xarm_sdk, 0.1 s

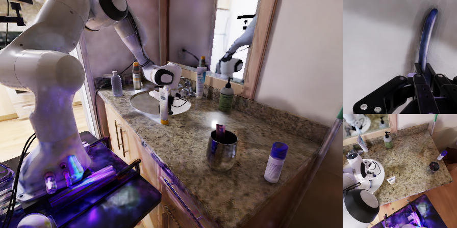R 549 89 -115, -25 5 -97, 22 98 0, 11. Camera -87 -572 387, 66 61 -44, 68 -73 1
arm.set_servo_cartesian([549.1, 89.2, -115.2, -179.9, -14.8, 167.2])
arm.set_gripper_position(102)

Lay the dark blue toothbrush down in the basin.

arm.set_servo_cartesian([549.0, 89.0, -115.2, -179.9, -14.8, 167.1])
arm.set_gripper_position(49)
